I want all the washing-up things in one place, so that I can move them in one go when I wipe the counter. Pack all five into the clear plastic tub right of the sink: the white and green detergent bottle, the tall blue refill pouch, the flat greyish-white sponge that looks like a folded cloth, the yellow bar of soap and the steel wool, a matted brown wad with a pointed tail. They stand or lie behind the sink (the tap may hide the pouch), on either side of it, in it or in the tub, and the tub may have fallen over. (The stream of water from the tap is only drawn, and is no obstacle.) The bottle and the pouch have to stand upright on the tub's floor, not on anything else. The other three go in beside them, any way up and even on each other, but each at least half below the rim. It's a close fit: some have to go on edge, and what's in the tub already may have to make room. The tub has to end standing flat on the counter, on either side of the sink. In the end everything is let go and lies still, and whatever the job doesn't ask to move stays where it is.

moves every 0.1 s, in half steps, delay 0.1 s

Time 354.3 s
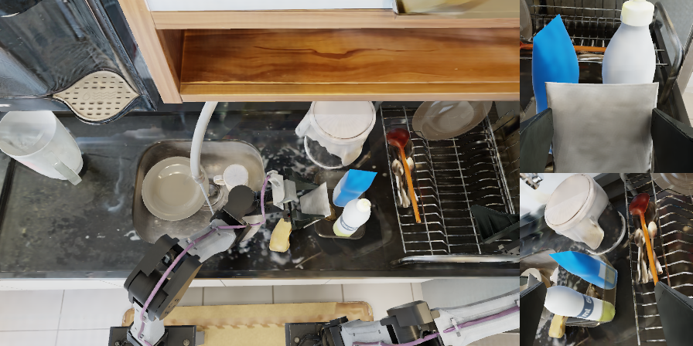C569 R610688305483525595585553501087 L536727322599487507507498400074

L537474489503518492490
L531470489503516492490
L529470489503514492490
L527468491503512492490
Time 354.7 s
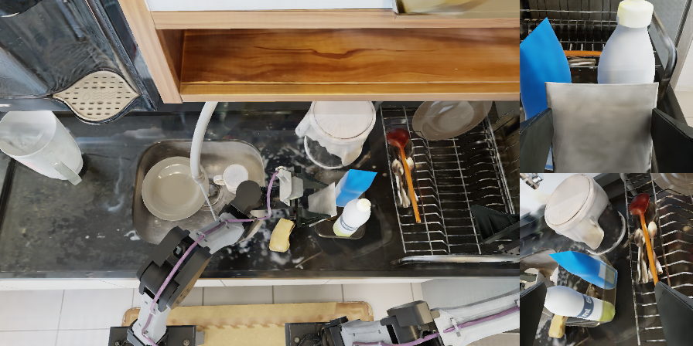C569 R610688305483525595585553501087 L540728323599486499499498400074

L527470491503512492490
L527470491503512492490
L521468491503508492490
L516466490503506494490
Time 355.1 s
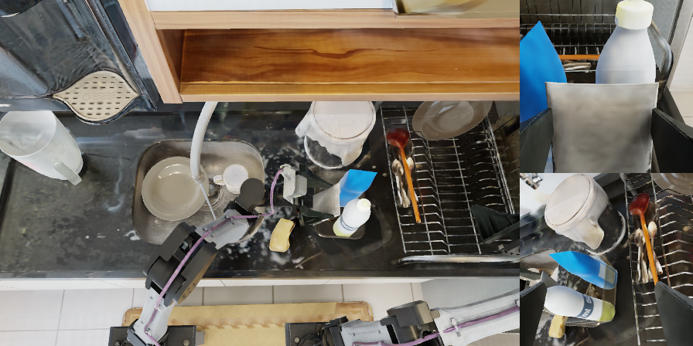C569 R610688305483525595585553501087 L543729323599485495495498400074

L513464490503504494490
L511462492504504493490
L511464492503502494490
L513464493503502494490
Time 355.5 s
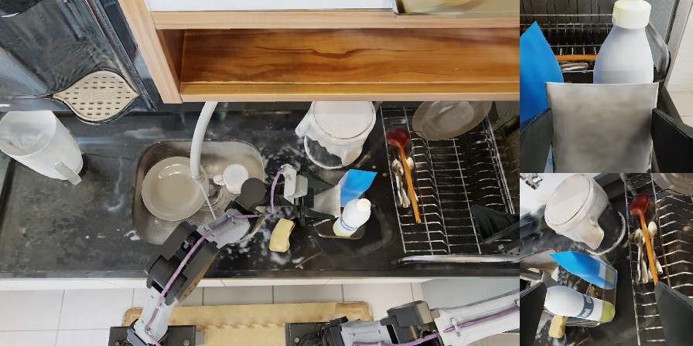C569 R610688305483525595585553501087 L543729323599484493493498400074

L510470493503502494490
L504476496
L500484500
L500486500
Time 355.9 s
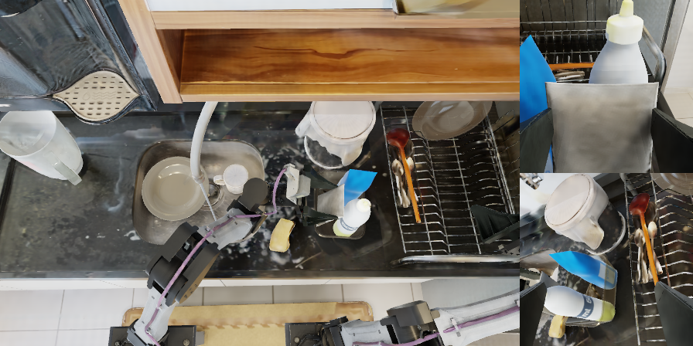C569 R610688305483525595585553501087 L545727322598483491491499400074

L500486500
L500488500
L500490500
L500490500
L499490501
L499490501
L499492501
L499492499
L497492500
L499494499
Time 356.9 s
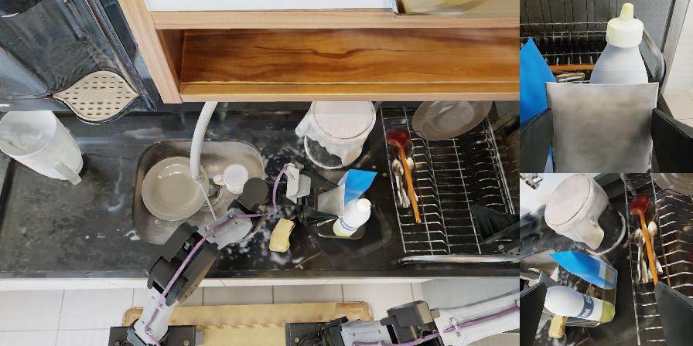C569 R610688305483525595585553501087 L545726322598483491491499400074

L500496500
hold
hold
hold
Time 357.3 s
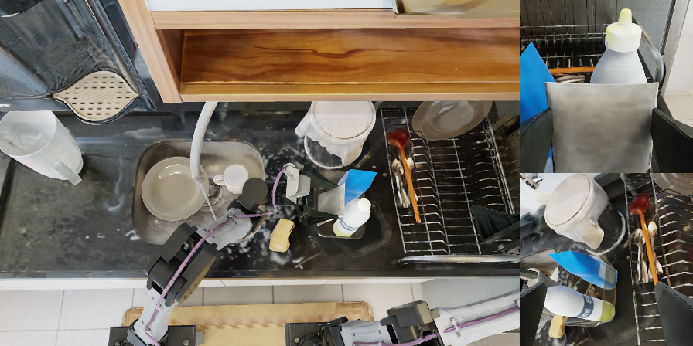C569 R610688305483525595585553501087 L545725322598482491491500400074

L503522506
L504544510
L505574511
L508606511491500505490
L507610510487500510490
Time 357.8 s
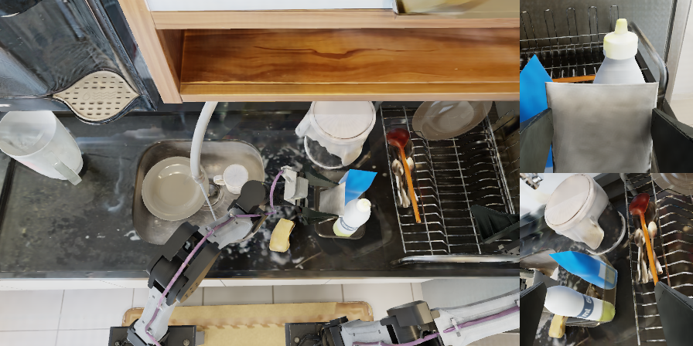C569 R610688305483525595585553501087 L545725322597478490491506401074

L505604509487500510490
L503592506489500508490
L504594504490500510490
L504594504488500511490
